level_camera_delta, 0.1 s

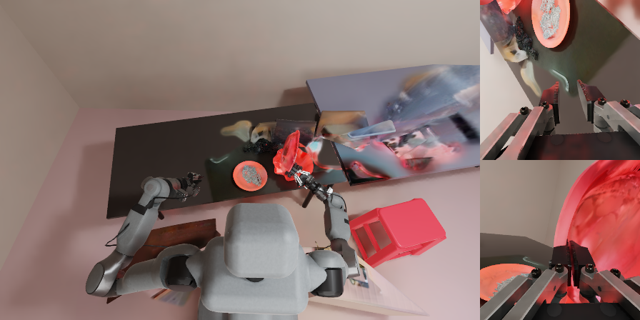R 245 1163 668, -78 -26 56, 62 -21 76, 5. L -196 1119 580, 43 71 57, -42 71 -57, 21. Camera 1328, 0 85 52, 100 0 0

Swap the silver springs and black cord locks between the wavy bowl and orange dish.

R497500499500499500495 L500500500500500500501
